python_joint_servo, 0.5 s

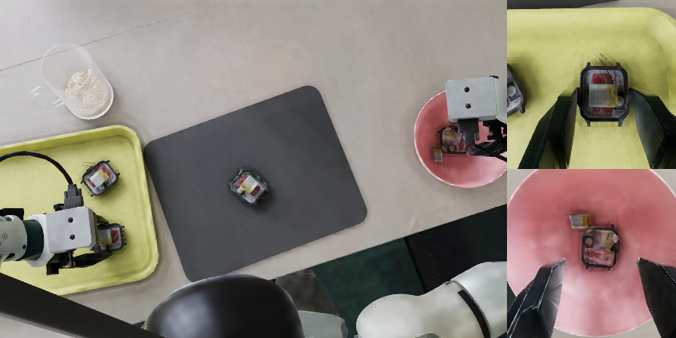R joints -45 -83 51 42 24 -19 82, 228 -344 62, -1 31 -95, 97 -23 -8, 53. L joints -30 77 -45 -3 -27 -3 -61, 205 159 15, -6 -64 -76, -100 7 1, 39. Camera 78 -18 946, 18 -4 -98, -23 -97 0
right.servo_j([-0.794, -1.456, 0.895, 0.736, 0.416, -0.328, 1.431])
right.gripper.move(0.053)
left.servo_j([-0.527, 1.352, -0.793, -0.047, -0.472, -0.051, -1.057])
left.gripper.move(0.039)

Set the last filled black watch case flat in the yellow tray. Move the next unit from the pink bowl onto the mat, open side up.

right.gripper.move(0.051)
left.servo_j([-0.541, 1.392, -0.776, -0.099, -0.503, -0.016, -1.071])
left.gripper.move(0.047)
